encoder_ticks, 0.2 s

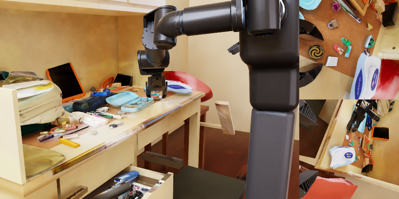R joints 35 -25 -78 -151 -28 70 70, 264 -440 402, 76 31 -57, 38 -92 0, 94. L joints -88 7 -116 -71 94 16 3, 543 -179 199, 35 -66 -67, -88 -47 0, 52. Camera -146 1137 528, 47 -85 -23, -88 -48 0
2451,1760,1166,326,1733,2842,2846,94,1043,2128,730,1239,3120,2225,2084,52

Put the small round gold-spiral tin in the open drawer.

2451,1760,1166,326,1733,2842,2846,94,1052,2119,730,1254,3117,2221,2080,52
